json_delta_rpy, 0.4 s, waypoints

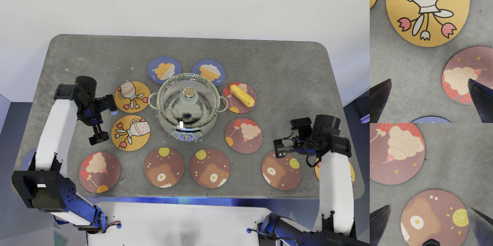R 279 -352 148, 32 8 -94, 21 -98 -1, 87. L 315 316 142, 0 -1 -100, -91 -41 0, 88. Camera 10 30 944, 39 -2 -92, 3 -100 3

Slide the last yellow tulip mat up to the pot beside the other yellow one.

{"right": {"position": {"x": 0.1, "y": 0.2, "z": -0.1}, "rotation": {"roll": 0.0, "pitch": 0.0, "yaw": 0.1}}, "left": {"position": {"x": -14.5, "y": -0.2, "z": 5.3}, "rotation": {"roll": 0.0, "pitch": 0.6, "yaw": 0.1}}}
